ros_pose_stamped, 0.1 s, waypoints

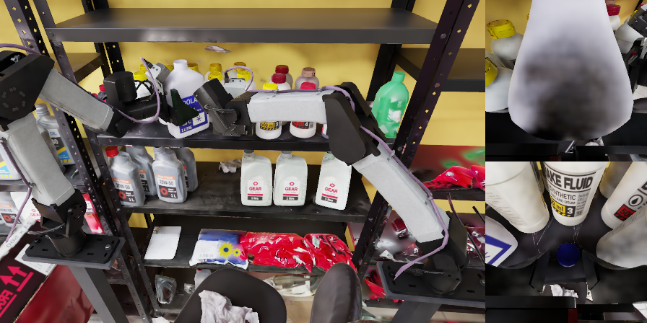R 393 67 19, 92 -3 -38, -3 -100 1, 62. L 394 214 79, 73 -69 -3, -69 -73 1, 80. Camera -381 -48 460, 80 10 -59, 12 -99 -1
right_pose: {position: {x: 0.3930, y: 0.0667, z: 0.0187}, orientation: {x: 0.832, y: -0.008, z: 0.555, w: 0.012}}
right_gripper: {position: 0.0620}
left_pose: {position: {x: 0.3938, y: 0.2143, z: 0.0785}, orientation: {x: 0.667, y: -0.263, z: 0.647, w: 0.259}}
left_gripper: {position: 0.0804}

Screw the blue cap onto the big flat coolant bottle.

right_pose: {position: {x: 0.3915, y: 0.0650, z: 0.0179}, orientation: {x: 0.832, y: -0.007, z: 0.554, w: 0.021}}
right_gripper: {position: 0.0612}
left_pose: {position: {x: 0.3943, y: 0.2140, z: 0.0777}, orientation: {x: 0.669, y: -0.264, z: 0.644, w: 0.261}}
left_gripper: {position: 0.0806}
